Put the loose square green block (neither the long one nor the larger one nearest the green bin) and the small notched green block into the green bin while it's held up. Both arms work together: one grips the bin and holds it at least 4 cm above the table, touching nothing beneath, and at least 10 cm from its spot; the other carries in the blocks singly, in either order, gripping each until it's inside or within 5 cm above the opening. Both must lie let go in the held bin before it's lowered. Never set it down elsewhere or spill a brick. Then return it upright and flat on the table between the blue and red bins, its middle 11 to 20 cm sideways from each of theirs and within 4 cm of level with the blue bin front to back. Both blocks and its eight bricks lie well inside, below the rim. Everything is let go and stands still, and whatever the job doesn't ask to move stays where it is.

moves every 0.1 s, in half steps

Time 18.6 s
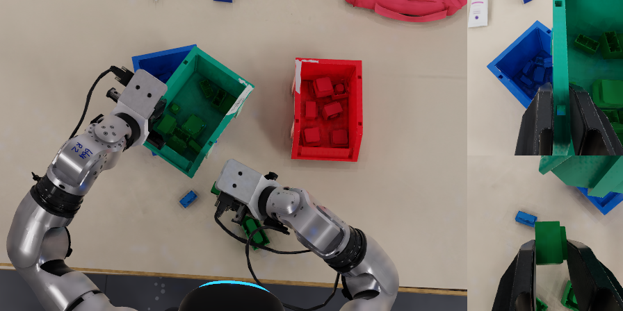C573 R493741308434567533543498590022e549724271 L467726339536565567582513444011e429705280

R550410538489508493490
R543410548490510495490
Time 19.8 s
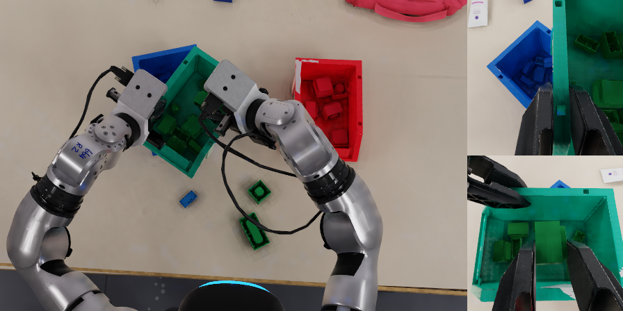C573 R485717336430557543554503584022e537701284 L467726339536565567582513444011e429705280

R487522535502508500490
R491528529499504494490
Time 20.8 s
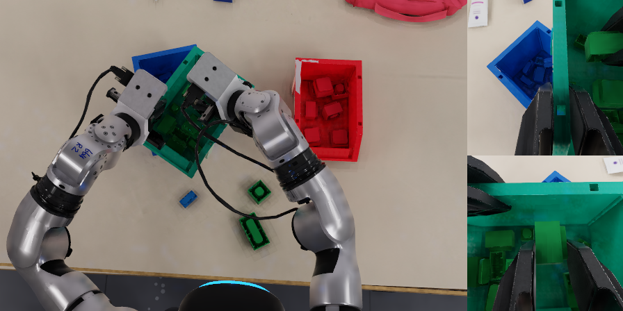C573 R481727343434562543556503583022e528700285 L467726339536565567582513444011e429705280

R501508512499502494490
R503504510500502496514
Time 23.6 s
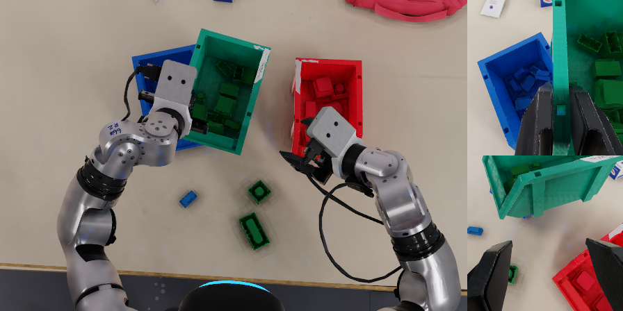C573 R521724323429551549557502582058e565710262 L480725343515565575597506475011e445712288

R559500467505498508500 L557510487497468492490
R559498467505498508500 L557514483497470492490
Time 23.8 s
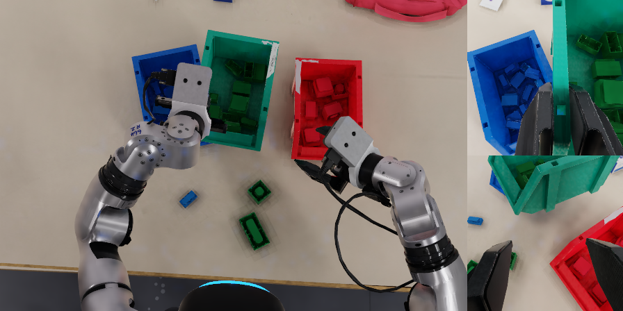C573 R527725319429550548557502582058e568710257 L485726342510565575599503485011e450714289

R556496471505498508500 L552514479499478494490
R552494475507498505500 L546516478500482496490e552532493
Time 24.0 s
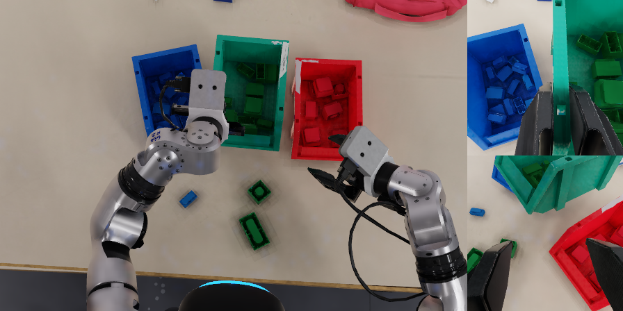C573 R532726317427549548556502583058e570710253 L491727340507566575600500491011e455716289

R533492487505500506500 L523512486502490500490e534522493
R516492497 L508504495
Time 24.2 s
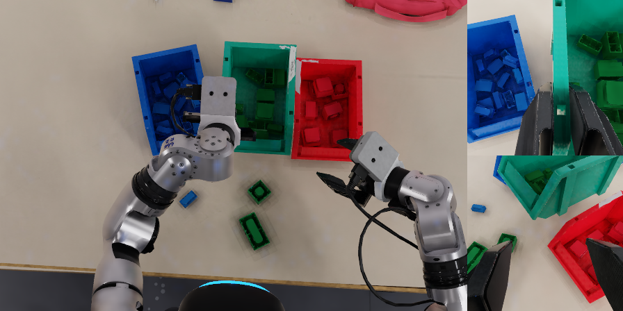C573 R534726315427548548556502583058e571709251 L494728338506566575600499493011e458719288

R506492501 L492496503
R506496501
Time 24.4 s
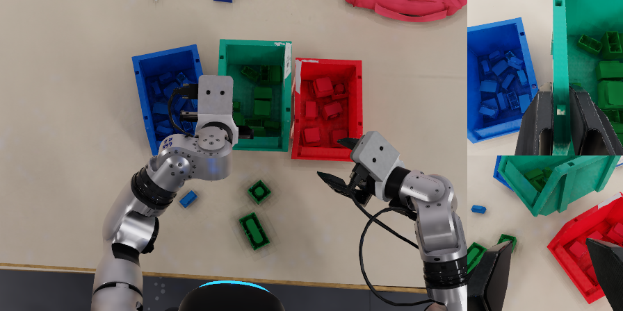C573 R534725316426548548556502583058e571709251 L492728339504565576600499495011e458719288

R506496499 L504500498
R506496499 L504500498
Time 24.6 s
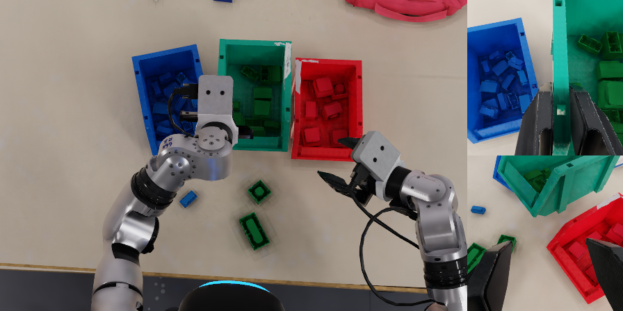C573 R534725316427547549556502583058e571709251 L492728339504565576600500495011e458719288

R504498500 L504524498
L506546497
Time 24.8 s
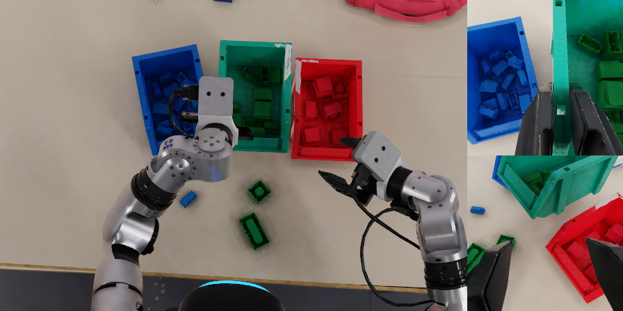C573 R535725316427547549556502583058e571709250 L492730339504565576600500495011e457720287

L506564497
L508562499
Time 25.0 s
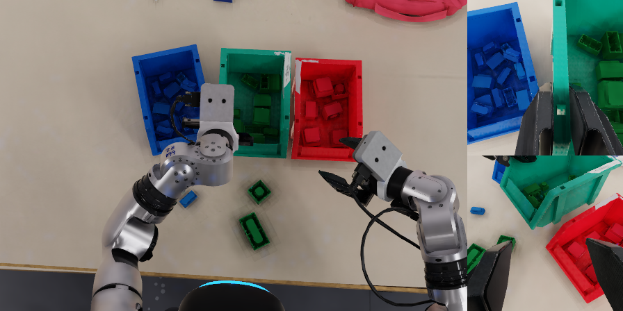C573 R535724316427547549556502583058e571709250 L493736338504566575600501494011e457723285

L506540501
L506534501
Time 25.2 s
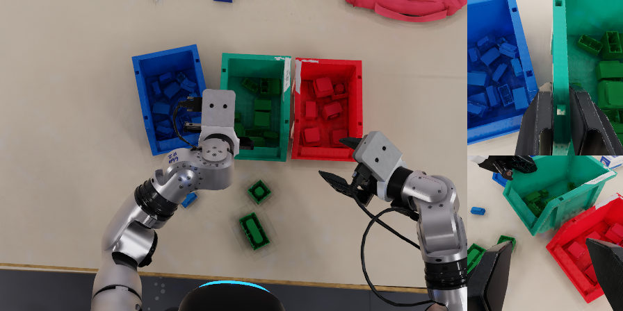C573 R535724316426547549556502583058e571709250 L493740339504565576600501494011e456725284

L504536502
L504540500
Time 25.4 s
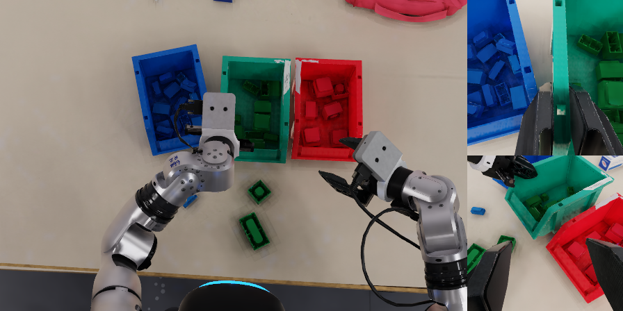C573 R535724316426547549556502583058e571709250 L493743339504565576600501494011e456726283

L504530500
L504524500
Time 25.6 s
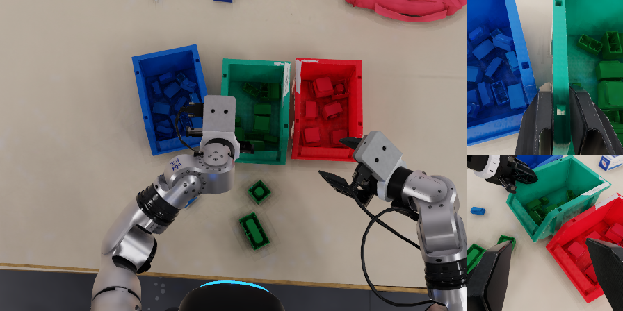C573 R535724316427547549556502583058e571709250 L493746339504565576600501494011e456727282

L504520500
L504520500
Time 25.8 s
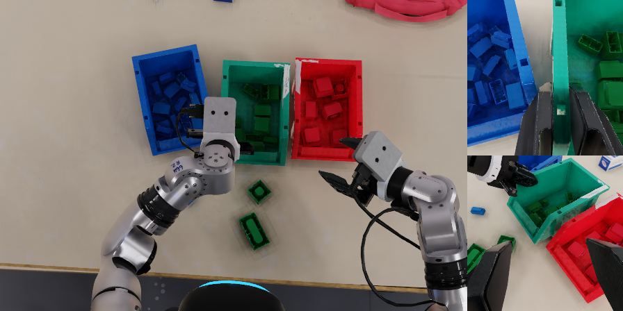C573 R535724316427547549556502583058e571709250 L493747339504565576600501494011e456727282

L504520500
L504520500
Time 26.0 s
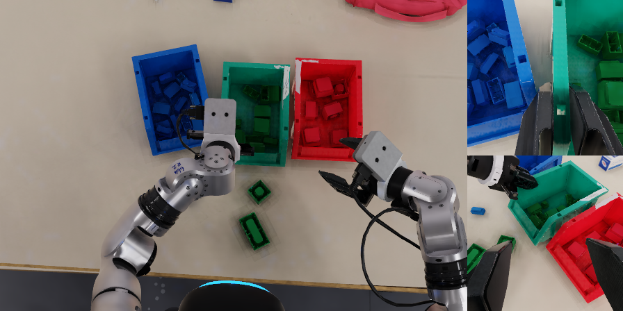C573 R535724316427547549556502583058e571709250 L493749339504565576600501494011e456728282

L504518498
L502512498
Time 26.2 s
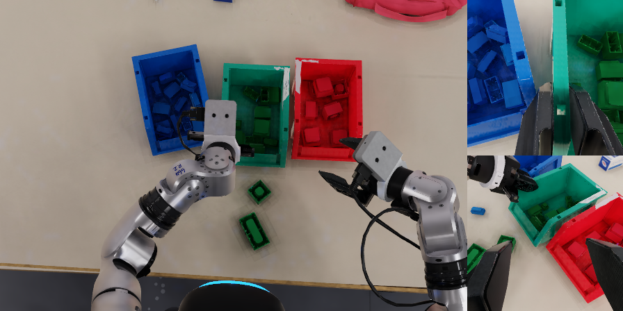C573 R535724316427547549556502583058e571709250 L493750339504565576600501494011e456728281

L504506498
L504504500
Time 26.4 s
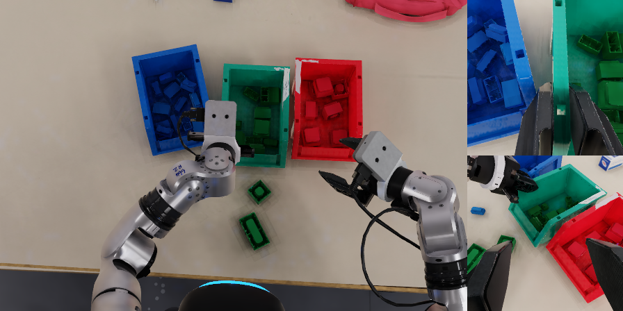C573 R535724316427547549556502583058e571709250 L493751339504565576600501494011e456729281

L502504500
L502502498
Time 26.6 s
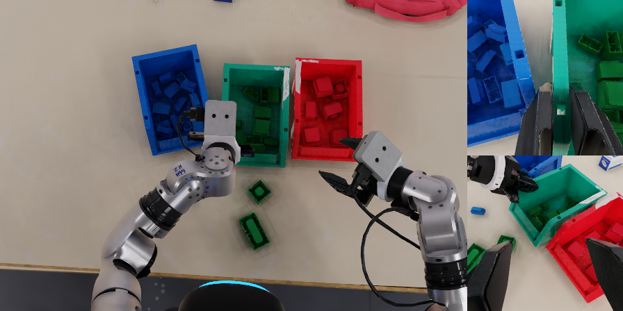C573 R535725316427547549556502583058e571709250 L494751339504565576600501494011e456729281

hold
hold
L502502498
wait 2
L502502498498500500514
L502502500498500500509
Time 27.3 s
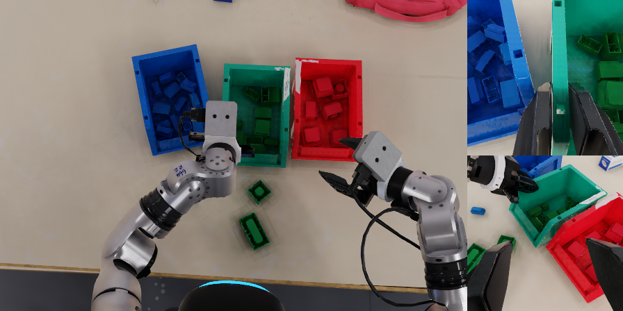C573 R535725316427547549556502583058e571709250 L494751339504565576600500494016e456729281

L500502500498500500506
hold
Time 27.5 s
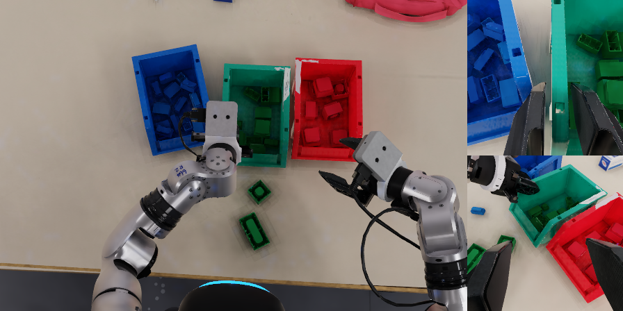C573 R535725316427547549556502583058e571709250 L494751338504565576600501494020e456729281

hold
hold
L498476482504498500500
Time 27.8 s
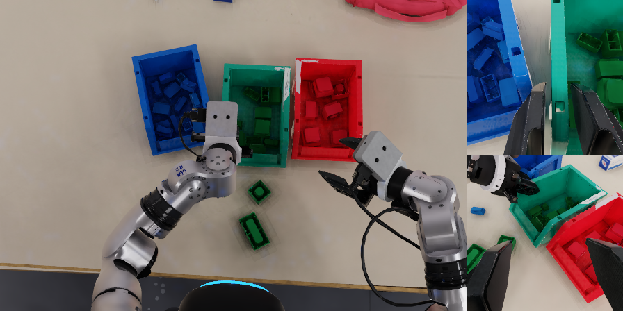C573 R535725316427547549556502583058e571709250 L494751338504565576600501494020e456729281

L497452462508500499500
L500422452512500497500
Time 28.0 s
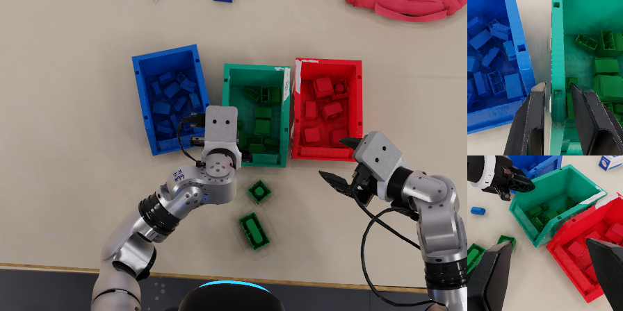C573 R535725316427547549556502583058e571709250 L494746335503563578600501495020e455729280

L498406450514500499500
L498414460512500499530
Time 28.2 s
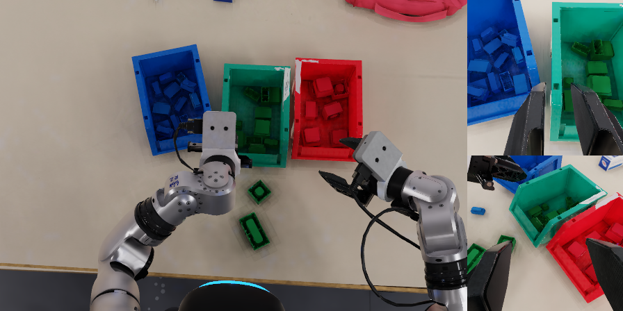C573 R535725316427547549556502583058e571709250 L493737332504558582600501494026e453726282

L501426468510502499530
L499482470494498499518
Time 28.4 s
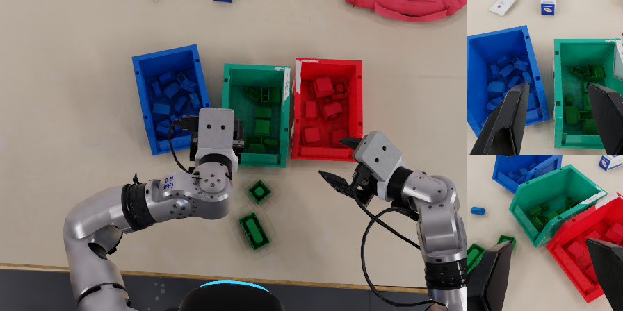C573 R535725316427547549556502583058e571709250 L493728330504552585600503494048e446714287

L509528471484500495500
L499520490492498497500
